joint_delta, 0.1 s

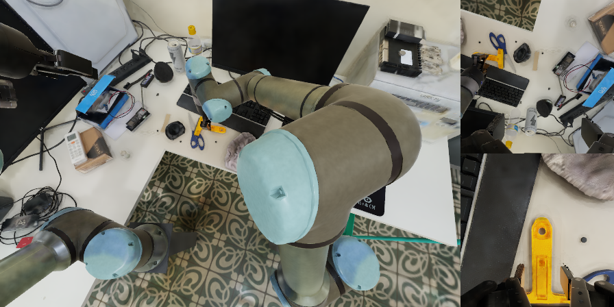R joints 118 -59 95 -127 -90 -51, 498 111 45, 0 -1 -100, -98 18 0, 46. L joints 71 -128 111 -104 -83 -15, 372 355 447, 51 -3 -86, 3 100 -2, 88. Camera 60 1 763, 38 2 -92, 3 -100 -1

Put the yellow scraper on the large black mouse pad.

R500508505486501500500
